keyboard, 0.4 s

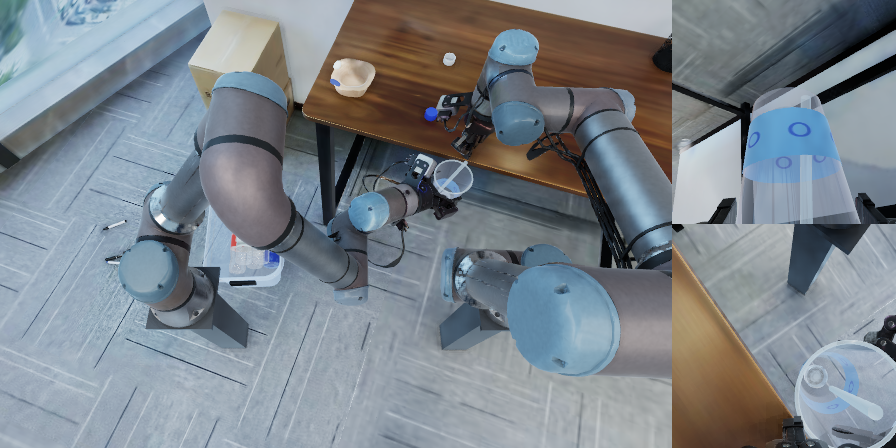R 309 814 570, 0 100 -1, -80 0 -59, 0. L 279 893 525, 73 47 49, -51 -10 85, 82. Camera 834, -1 91 42, 100 1 0

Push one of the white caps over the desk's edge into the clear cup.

R> d11 r27 w14 L> x1
